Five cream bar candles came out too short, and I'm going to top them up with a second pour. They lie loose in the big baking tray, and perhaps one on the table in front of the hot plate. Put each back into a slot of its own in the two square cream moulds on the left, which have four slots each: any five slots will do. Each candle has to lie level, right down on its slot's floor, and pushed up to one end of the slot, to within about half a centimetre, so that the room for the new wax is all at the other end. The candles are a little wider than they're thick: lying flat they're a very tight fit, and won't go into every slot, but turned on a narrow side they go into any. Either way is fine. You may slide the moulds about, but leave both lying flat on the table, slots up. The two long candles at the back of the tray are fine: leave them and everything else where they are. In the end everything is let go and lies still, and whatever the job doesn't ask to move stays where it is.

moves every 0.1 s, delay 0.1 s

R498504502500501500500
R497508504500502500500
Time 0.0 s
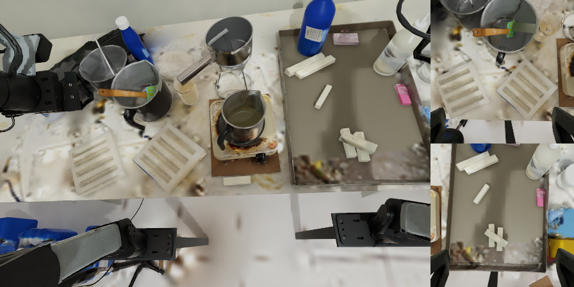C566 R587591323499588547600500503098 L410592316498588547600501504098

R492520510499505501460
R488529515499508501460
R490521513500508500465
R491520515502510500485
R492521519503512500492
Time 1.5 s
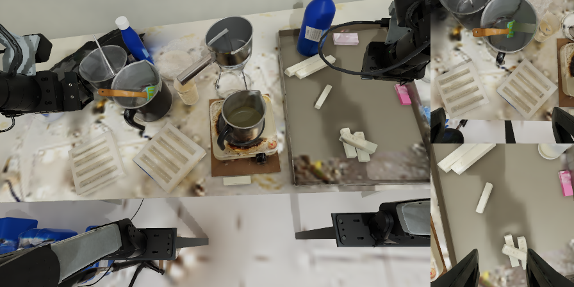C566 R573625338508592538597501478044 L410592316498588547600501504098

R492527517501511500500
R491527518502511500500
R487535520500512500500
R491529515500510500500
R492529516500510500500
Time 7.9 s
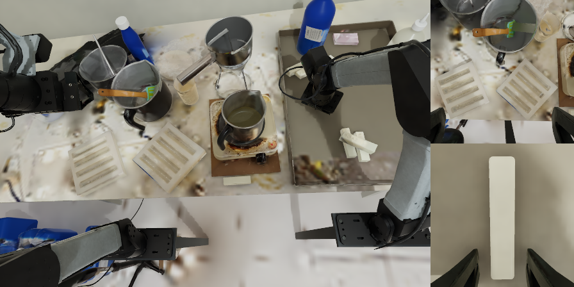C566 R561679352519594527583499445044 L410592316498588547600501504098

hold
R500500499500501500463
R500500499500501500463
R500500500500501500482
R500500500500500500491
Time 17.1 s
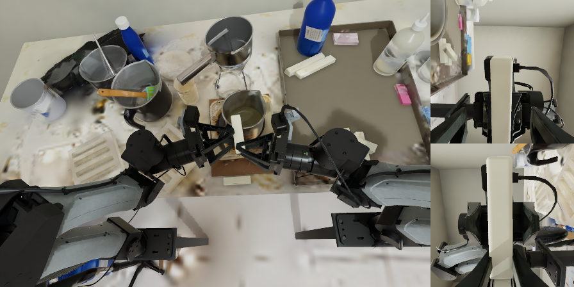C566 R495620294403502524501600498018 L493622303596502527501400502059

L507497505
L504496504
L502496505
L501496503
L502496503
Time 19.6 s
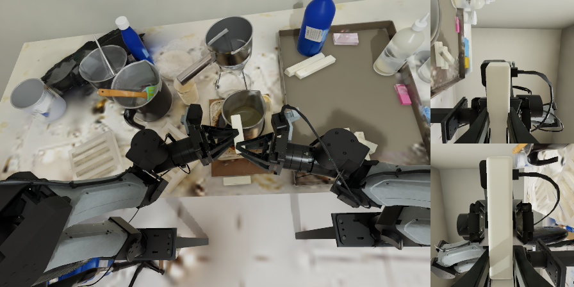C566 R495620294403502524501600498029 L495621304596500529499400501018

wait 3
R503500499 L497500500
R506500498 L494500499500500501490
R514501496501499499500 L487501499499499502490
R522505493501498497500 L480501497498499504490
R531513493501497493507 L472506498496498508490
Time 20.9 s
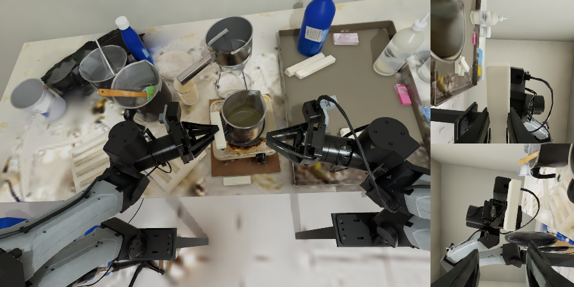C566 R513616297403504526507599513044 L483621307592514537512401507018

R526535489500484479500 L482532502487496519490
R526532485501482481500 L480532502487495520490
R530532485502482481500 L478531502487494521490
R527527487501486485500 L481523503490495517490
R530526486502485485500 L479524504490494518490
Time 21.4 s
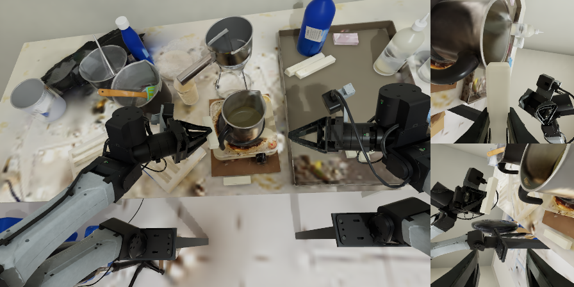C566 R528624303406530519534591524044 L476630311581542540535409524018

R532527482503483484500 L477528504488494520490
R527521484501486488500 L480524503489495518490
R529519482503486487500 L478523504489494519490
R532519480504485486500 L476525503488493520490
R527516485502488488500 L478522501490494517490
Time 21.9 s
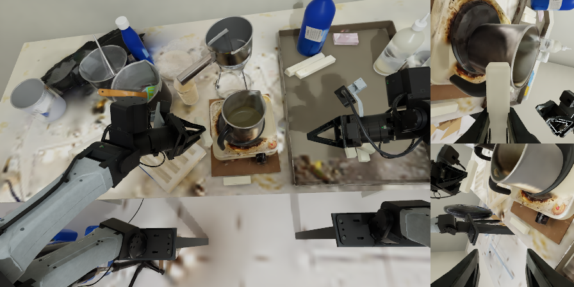C566 R540631303412546511547580538044 L471637314568562540550421537018

R530518487502488486500 L476523502489494518490
R531518485503487485500 L474524502488493520490
R526514487501489488500 L478519502490494517490
R530515489501489487500 L476520501489494518490
R532516489501488485500 L474522500488494519490
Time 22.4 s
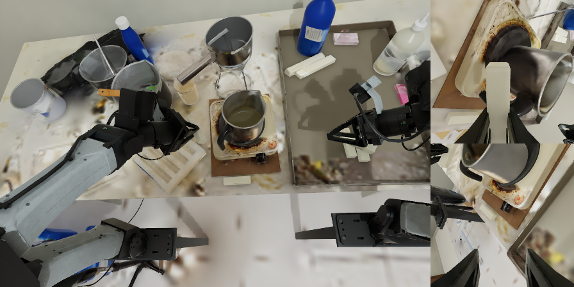C566 R552636306422561509556563554044 L464643318551577538560436548018

R526514489499490488500 L478519500489495517490
R529515490500490487500 L476520499488494518490
R531516489500489486500 L473521499488493520490
R526513489498492489500 L477518498489494517490
R528514490499491488500 L475520498488494518490
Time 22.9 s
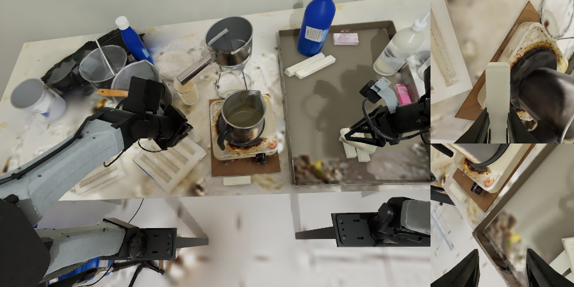C566 R566641309435576511562544566044 L458649322532589533567454559018

R530516491500490487500 L473520497486493520490
R526514491499492490500 L477517497488493517490
R528515493500491489500 L476521495487492519490
R531516495502490487500 L476525492486492520490
R525513494500492490500 L479522491487493518490
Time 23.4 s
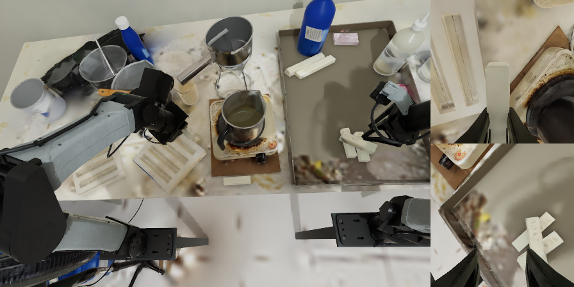C566 R578646310449585513561525575044 L452656326512596525569474568018

R525519494501492489500 L481524489488493517490
R522522494501492489500 L483523487488493517490
R518523493500493491500 L485521489489493515490
R510527489498494493500 L486517488491494513490
R504528486496495495500 L487511487492495510490
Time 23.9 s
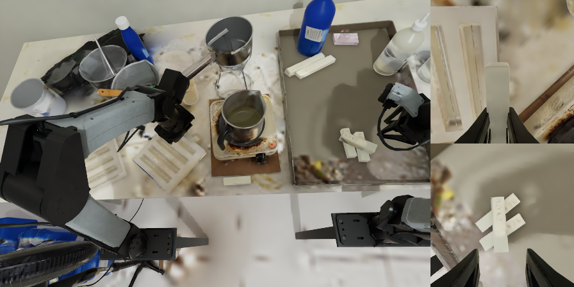C566 R589651314464591519557505582044 L450665327496598517567490574018

R501528485495496497500 L488507487494497508490
R500524486495497498500 L490507488493497507490
R498521487495498499500 L490507487493498507490
R496517486494499501500 L490506487493498506490
R493517484493499502500 L490504486494499506490
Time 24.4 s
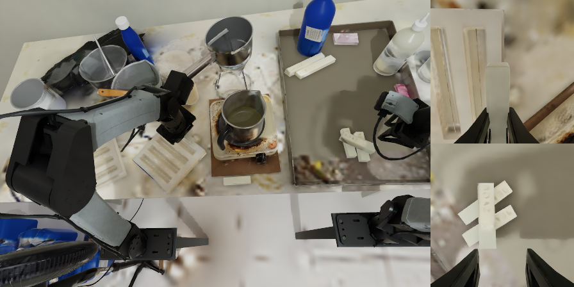C566 R592657314471593522554497584044 L449666327492598516566493575018

R492518483493499503500 L490503486494499505490
R491520482492499503500 L490503486494499505490
R491520482492499503500 L491503486494499505490
R491517482492500503500 L492503487494499504490
R491514482492500504500 L493503489495499503490
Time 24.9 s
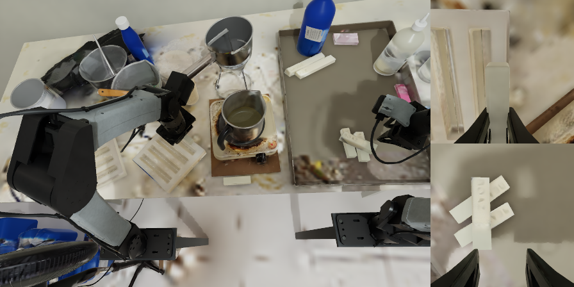C566 R592660314474594523553494584044 L448667326489598514565496576018

R490511482492500504500 L496502492496500502490
R489510482491500505500 L497501495
R489510481491500505500 L499501498
R489510481491500505500
R489509482491500505500
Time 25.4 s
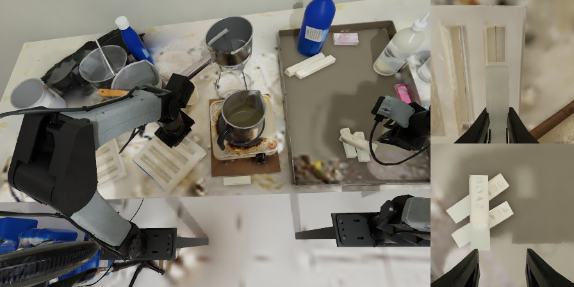C566 R592661313474594522553495585044 L447667323487599510565500576018

R491506486493500504500
R495503492496500503500
R497501496
hold
hold
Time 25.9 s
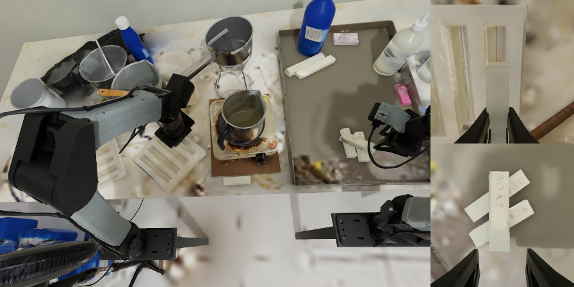C566 R590663310471594516553502585044 L447667323487599510565501576018

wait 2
R500504501 L500502500
R499508500 L500503500
R499510501 L499504500
R501509502 L499507499
R502508505503500499500 L499509497
R502508506503500499500 L498511496
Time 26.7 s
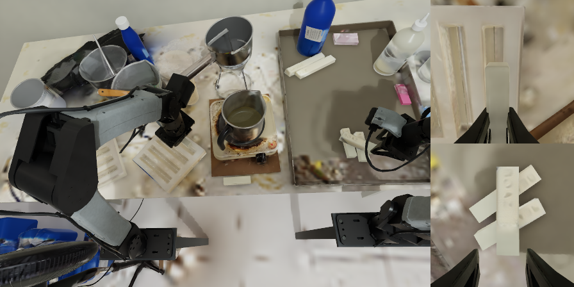C566 R589667308470594514553504585044 L447668324488599511565500576018

R502508505503500499500 L498511494
R502505506503501499500 L498510495
R502502506503501499500 L499508496
R502500506503500499500 L499507497
R502499506 L499506497
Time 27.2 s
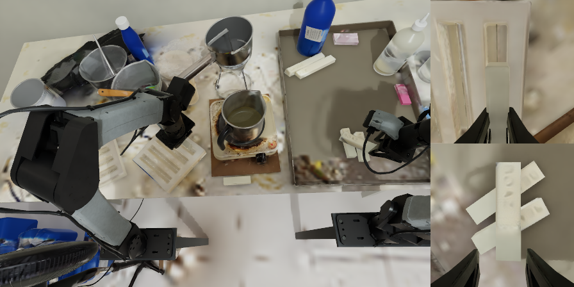C566 R589669308470594515553503585044 L447670323488599511565500576018

R502499505 L499505496
R501499504 L499505496
R501499503 L499505496
R500499502 L499504496
L499502498
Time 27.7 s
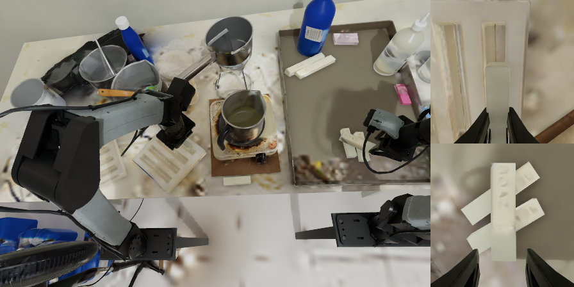C566 R590669309471594516553502585044 L446671323488599511565500576018

hold
hold
hold
hold
hold
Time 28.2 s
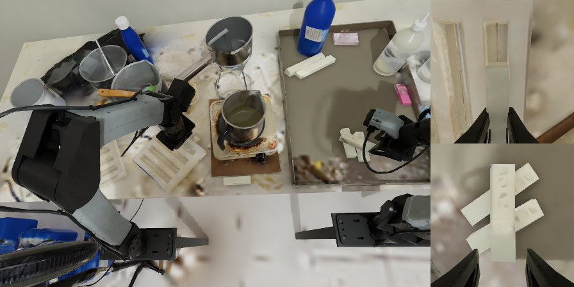C566 R590669309470594517553502585044 L446671323488599511565500576018

hold
R501502501 L500501500500498500490
R501504501 L500503500
R500507501 L500506500
R500509500 L499508500
R500509499 L499509499
R499510498 L501507499
R499511498 L502506499
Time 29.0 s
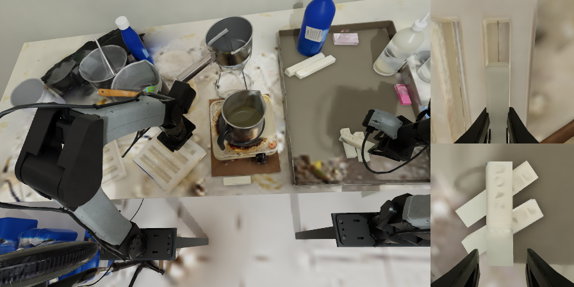C566 R590671310470594517553501585044 L446674322487599510565501576018

R499510498 L503505499
R499510498 L503504498
R500509499 L503503497
R500507499 L505502496
R499505498 L506501495
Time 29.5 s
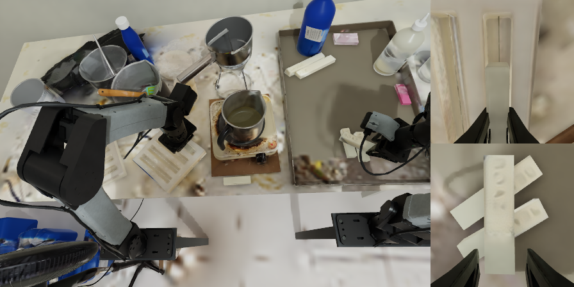C566 R590674310471594517553501585044 L447675322487599510565500576018

R499503498 L506501495
R499502497 L507501494
R499502497 L508501493
R499502497 L507501493
R499502497 L507501493
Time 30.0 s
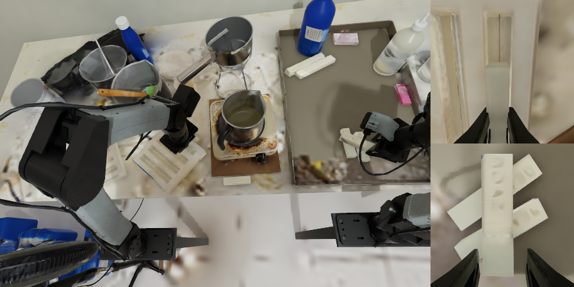C566 R590674310471594517553501585044 L447675322485598512564501577018

R499502497 L506501494499499497490
L506500494499499497490
L507500494499499497490
L507501494499499497490
L506501494498499497490
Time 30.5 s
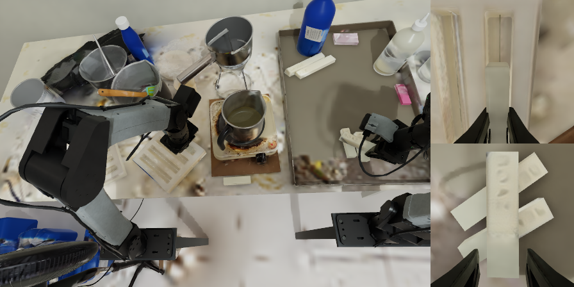C566 R589675309470594517553502585044 L447675322484598513563500577018

L506501494498500497490
L505501494498500497490
L505500495498500497490
L505500495498500498490
L504501496
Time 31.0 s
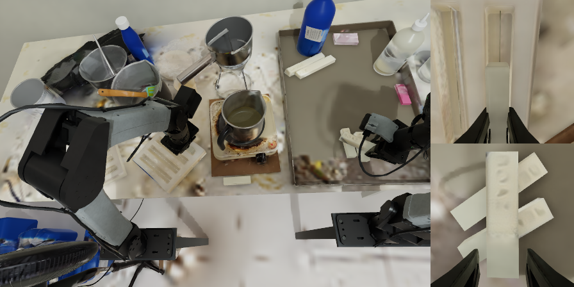C566 R589675309470594517553502585044 L448675321485598513563500577018

L503500496
L503501496
L502501496
R500500500500500500466 L502500497498500498514
R500500500500500500466 L502500497498500498513
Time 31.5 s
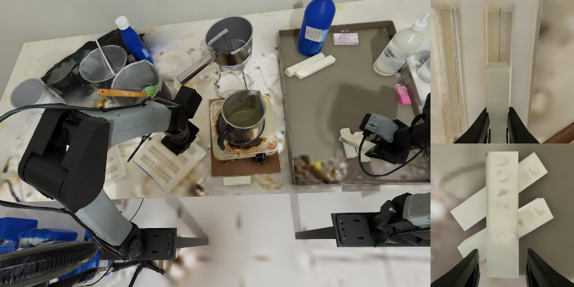C566 R589675309470594517553502585028 L448675321485598513563499578019

R500500501500500500481 L502501496498500499511
R500500501500500500488 L497501496
R500500500500500500488 L497501496
R500500500500500500488 L497501496
R500500500 L497501496
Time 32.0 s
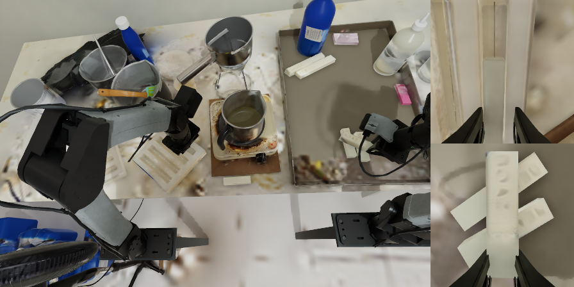C566 R589675309470594517553502585023 L450675321488598513563498577030

L497501496
R501497501 L497498497
R501494501 L497496497
R501486503 L497490497499501501500
R501478504500501500490 L496483499
R501468507501502500490 L497474502502503500500
R500461508501503500490 L499464509506504498500
R489460504499505503490 L503458510509507496516
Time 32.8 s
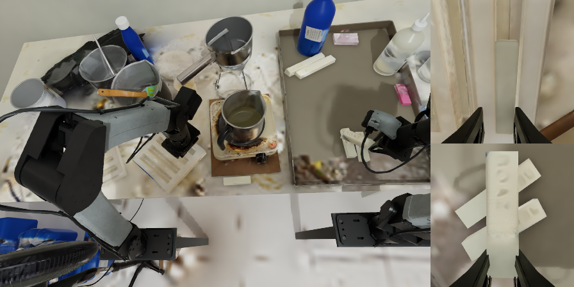C566 R590669310470594517554502584023 L450672315491599505564502577030

R477462498497508506490 L507455513511510494516
R465467492495511509490 L510457514513512493509
R459470489494514511490 L512461512513513493500
R460474490495515511490 L511466512513513493500
R459476488494516511490 L511468511512512493500
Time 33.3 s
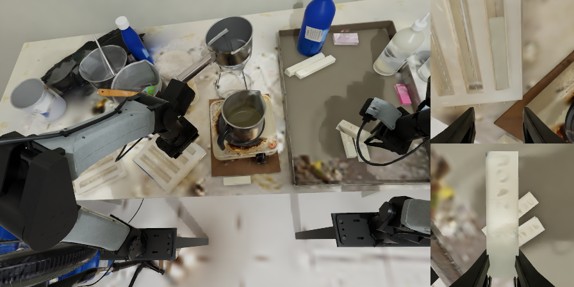C566 R579657310465592517561509579023 L455659313504599510572490568045

R458479486493517512490 L510469510512512493500
R457479486493518512490 L511470509512512493500
R457479487493519512490 L512469509513513492500
R457479488493519512490 L512469509513513492500
R458479490494519512490 L511469508513512492500
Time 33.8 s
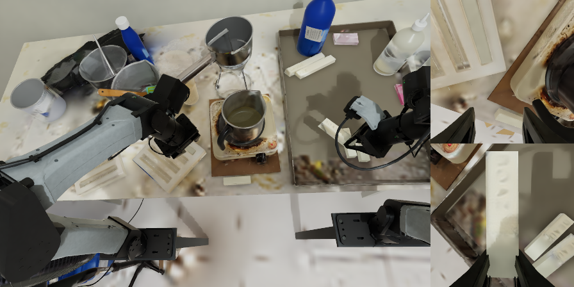C566 R562650305457589516571522567023 L461650310518598513579478557045

R459479491494520512490 L512469509514512492500
R459479492494521512490 L513468509514512491500
R459478495495521512490 L513468509514512491500
R459478497496521513490 L513467510514512491500
R460477499496522512490 L514465510515512491500
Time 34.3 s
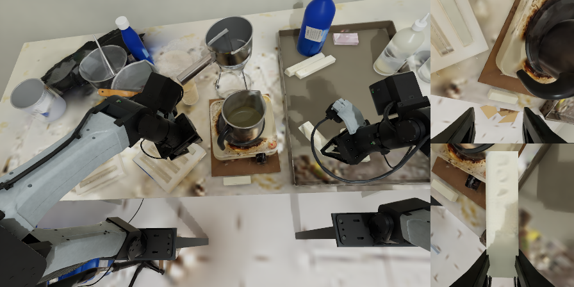C566 R547645299450585515577535554023 L465642307530594514582467547045

R461477501497522512490 L515464511515512491500
R461476503498523511490 L516461513516512490500
R461475506499523511490 L517459514517512489500
R461474508500524511490 L517457515518512488500
R460471510501524512490 L518457514518512488500
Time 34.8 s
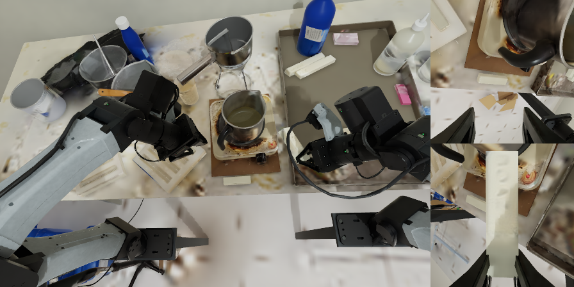C566 R530640292444582515580548536023 L470635303543590511583456534045

R458467512502525514490 L518456514518512488500
R456463514502525515490 L519457513518512488500
R453461516503525516490 L521460513518511488500
R452460517503524516490 L523462514518511488500
R453461517504523516490 L523464515518510488500
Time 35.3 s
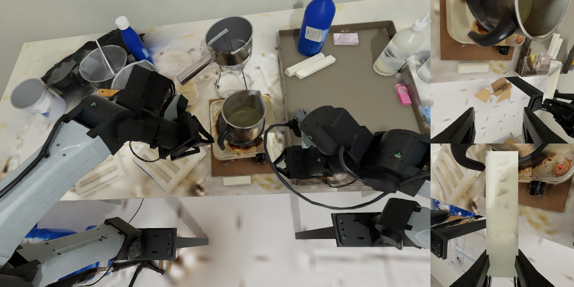C566 R514636288442579520582556514023 L477626299556582507580443519045

R465464519505519515490 L518467519518507490500
R469466519506517514490 L518469521518506490500
R472467519506515513490 L518471523518505491500
R470468517506513513490 L518471524519505491500
R472468516506511513490 L517473525519504491500
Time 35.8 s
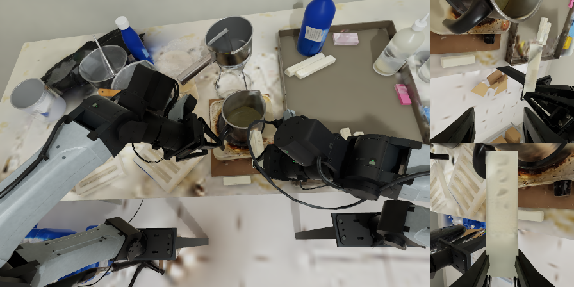C566 R504633288441576527579561501023 L482623297563578503577437512045

R476469516507511512490 L515475526518503492500
R479470515507509511490 L514476526517502493500
R480470515507508511490 L514478525517501493500
R481471515507508511490 L514478526517501493500
R480471515507507510490 L514479526517501493500
